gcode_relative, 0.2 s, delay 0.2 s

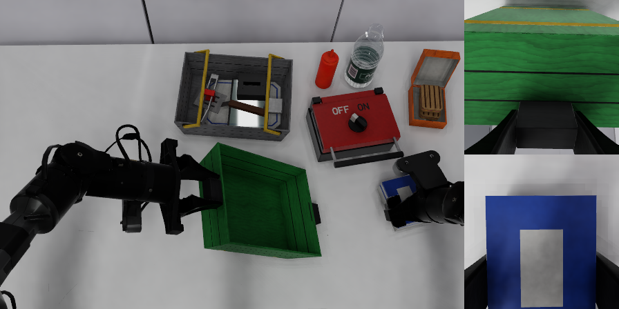R 335 -309 28, 36 10 -93, 27 -96 0, 68. L 295 55 197, 9 -82 -57, 99 11 0, 38. Camera 17 24 924, 43 0 -90, 0 -100 0

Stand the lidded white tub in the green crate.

T1 G91 G1 X0.0 Y0.0 Z0.0 A0.0 B0.0 C0.0 S61.3
T2 G91 G1 X-1.0 Y17.1 Z-22.7 A0.0 B0.0 C0.0 S31.6
